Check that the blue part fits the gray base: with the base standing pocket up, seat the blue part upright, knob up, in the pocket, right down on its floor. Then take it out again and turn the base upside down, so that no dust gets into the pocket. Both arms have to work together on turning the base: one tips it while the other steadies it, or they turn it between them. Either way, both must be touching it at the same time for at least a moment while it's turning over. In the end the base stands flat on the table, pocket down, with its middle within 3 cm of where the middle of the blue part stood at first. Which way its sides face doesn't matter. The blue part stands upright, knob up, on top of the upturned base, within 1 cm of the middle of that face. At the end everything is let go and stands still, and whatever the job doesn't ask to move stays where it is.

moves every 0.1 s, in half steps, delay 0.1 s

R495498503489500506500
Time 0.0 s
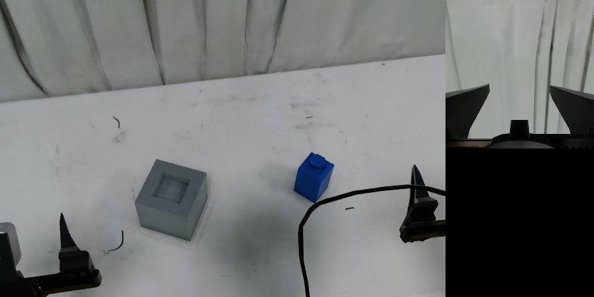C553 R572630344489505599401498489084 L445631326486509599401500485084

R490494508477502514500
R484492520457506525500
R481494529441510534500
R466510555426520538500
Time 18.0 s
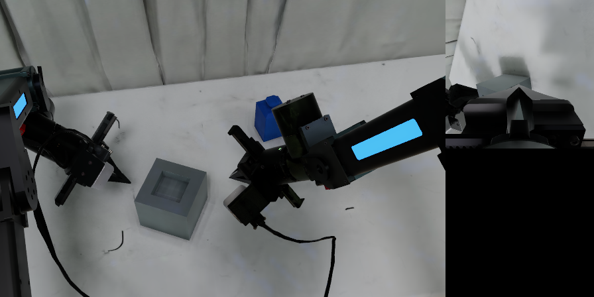C553 R506678372437571532565571472000 L463684374575565489553450569000

R465528445557426490500 L506498503504502501500
R473520461544444494500 L506498503
R481518468531458495500 L506498503
R491510480514478499500 L506496503
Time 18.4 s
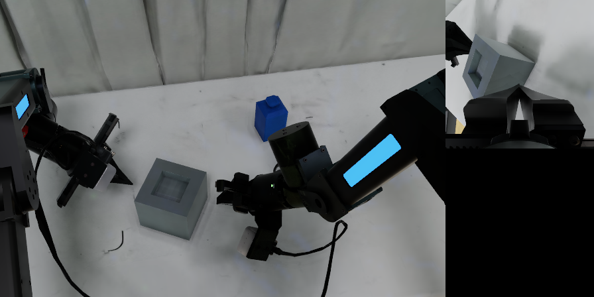C553 R501682364429565526570567524000 L464685374575565488553450568000

R496508487504490499500 L503494505
R497506491 L501492506
R499508492 L501492506
R500508490 L501492506
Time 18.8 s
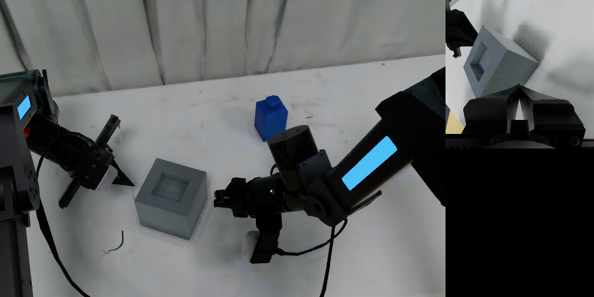C553 R500682363427563526568565533000 L464685373575565488554450568000

R502508490 L501492504
R499506492 L501494504
R501506496 L500496502
R501504496
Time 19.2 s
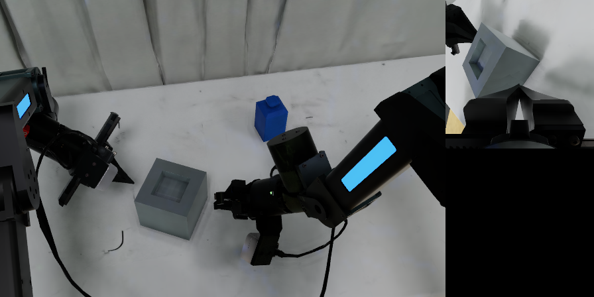C553 R500683362427564525568565533000 L464684374575565489554449567000

hold
hold
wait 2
R493508503 L509508497
R487516506 L517516495
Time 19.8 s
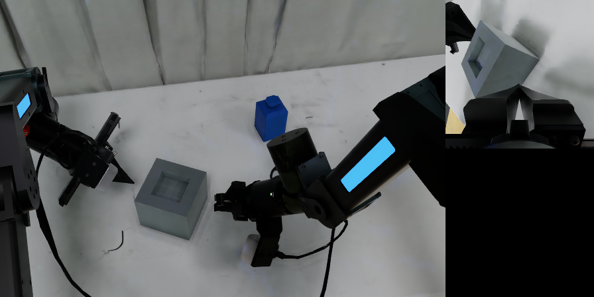C553 R500683362427564524568565532000 L464684374575565489554449567000

R481518507 L523520494
R478516508 L525518494
R478508510 L525510496500500498500
R480504511 L523504498
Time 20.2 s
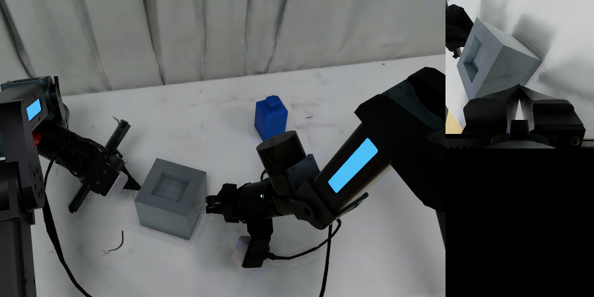C553 R496686362427564523568566533000 L468688372575565488554450567000

R484498511502500502500 L521500496501498496500
R488496508502500502500 L517498497499498496500
R491494506 L515496497
R489490506505500505500 L517494495497500493500
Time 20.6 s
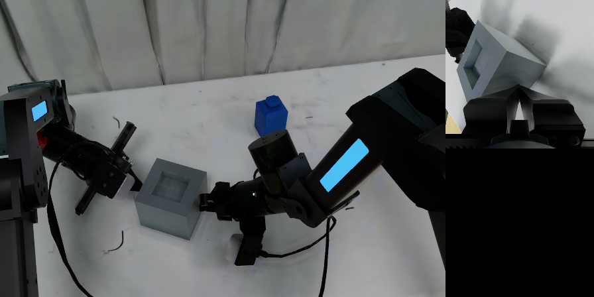C553 R494687364427564523568566532000 L471688372575565489554449567000

R489490506505500505500 L517494495497500493500
R491488506505500505500 L517494495497500493500
R491488506506498503500 L517494495497500493500
R491490506506498503500 L517494495497500493500
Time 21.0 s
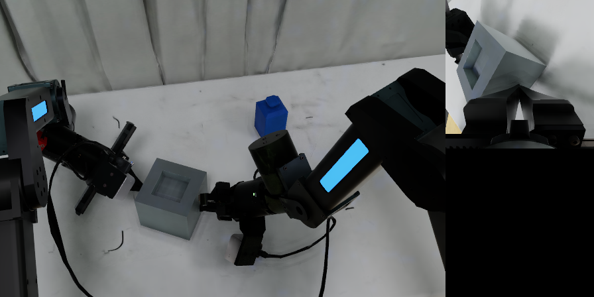C553 R494687364427564523568566532000 L471688372575565490554449567000

R491490506506498503500 L517494495497500493500
R491490506506498503500 L517494495497500493500
R491490506506498503500 L517494497497500493500
R491490506506498503500 L517494497497500493500
R491490504 L515494497497500493500
R491490504 L515494497497500493500
R491490504 L515494497497500493500
R491490504 L515494497497500493500
R491490504 L515494497497500493500
R491490504 L515494497497500493500
R491490504 L515494497497500493500
R491490504 L515494497497500493500
R491490504 L515494497497500493500
R491486506505498505500 L515490497497500493500
R489480506505498505500 L517486497497500493500
R489470506505498505500 L517476497497500493500
R487460504505498505500 L515468497497498493500
R485450503503498509500 L514458499495496493500
R483442503502498513500 L511456498493492493500
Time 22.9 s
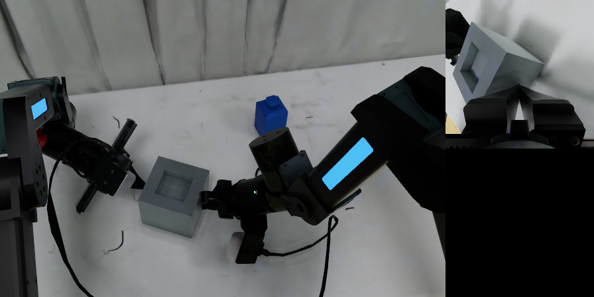C553 R495685364428565524570565531000 L471685372576564489553449568000

R484438501495504515500 L511454498485486491500
R482434501489508518500 L511454498479480492500
R482432501480514521500 L508454499469472492500
R482432501475518524500 L510454500463466493500
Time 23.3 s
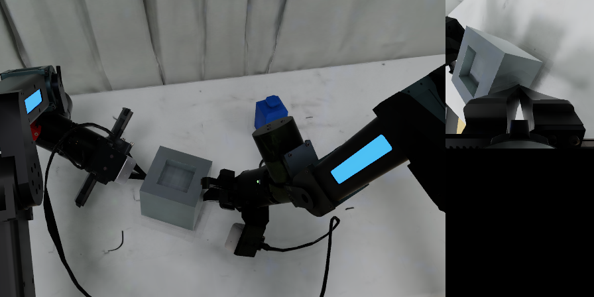C553 R496679364428565525570569522000 L472677372578561491545454577000

R482434501466524529500 L508458499452460493500
R482434501460528531500 L508462501446456494500
R482440499451534534500 L508468501438450493500
R482444497445538537500 L508474501432448494500
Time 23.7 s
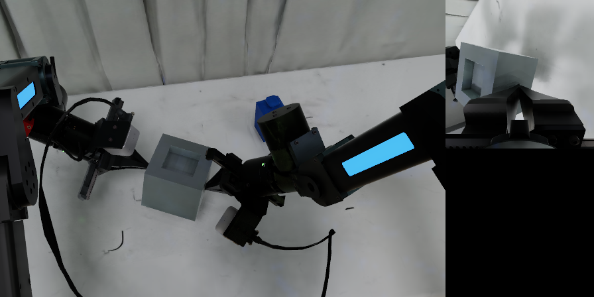C553 R497672365428564527564576490000 L474670372582557494522479595000

R482452497440540540500 L508482503428446495500
R486456501440544540500 L508494501423446496500
R487460506440546540500 L506502501421448498500
R488460508440546540500 L506506501423450498500
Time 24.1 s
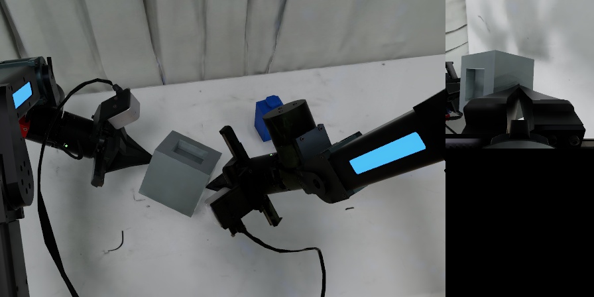C553 R498671364426563524542571444000 L475666372587550498488524596000

R488462512440546538500 L506508501423452500500
R488462512440546538500 L506508503423454500500
R488462510440544538500 L505506505423456498500
R486462508440544538500 L507502505425456497500
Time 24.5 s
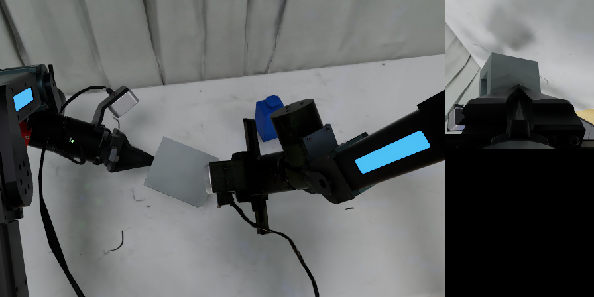C553 R499670365425561525506545411000 L476667372588548501463567564000

R485466503439542536500 L509500506427458497500
R484468501439542536500 L511500508427458499500
R486468499439540536500 L511498508429460499500
R486468499439540536500 L511498508429460499500
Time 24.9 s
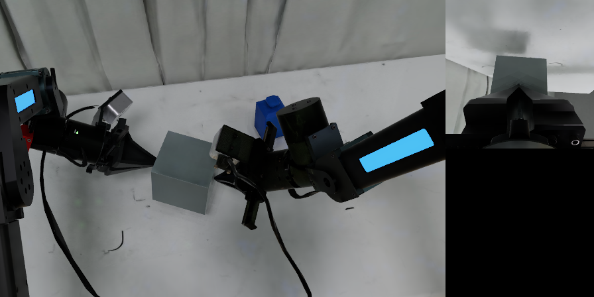C553 R501670366425560527471505405000 L477668372588547502453587513000

R486466501439540536500 L509500508429460499500
R484466499437540535500 L509500508429460499500
R484468499437540535500 L509500506429462499500
R484470497437540535500 L509500508431462500500
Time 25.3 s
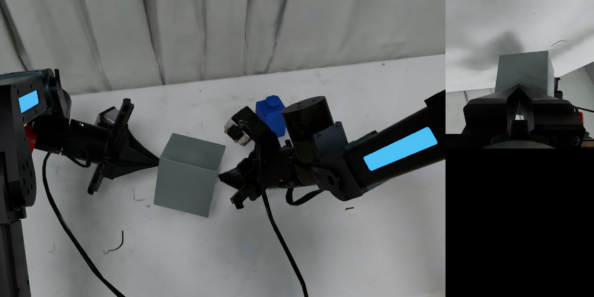C553 R502670366424560527444463425000 L479668372588547502458581459000

R484470497437540535500 L509500508431460500500
R484470497437540533500 L509500508429460499500
R482470497439538534500 L507500507431462500500
R482472497441538534500 L507500507433462500500
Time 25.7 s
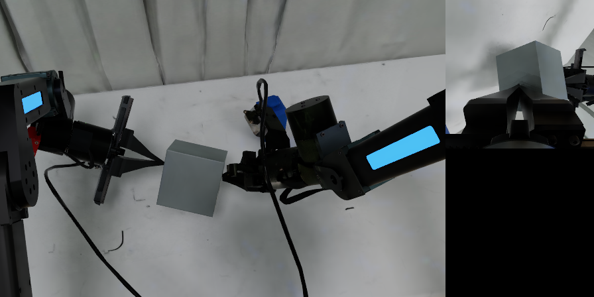C553 R503670367425560527434432468000 L480668372589546502476551418000

R482472499446534531500 L505502507439466501500
R482472499452530530500 L505502507445470502500
R484472499459524527500 L503502507455474502500
R484472501465520524500 L503504507461478503500
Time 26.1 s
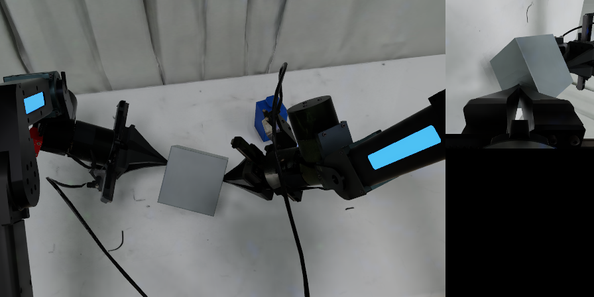C553 R503670366424560526441420512000 L481668372589545503496514401000

R485474503476516520500 L503504505469482505500
R485474505482512519500 L504506503475486504500
R487474506491508517500 L502506502485492505500
R484474507496504513500 L502506502491496504500
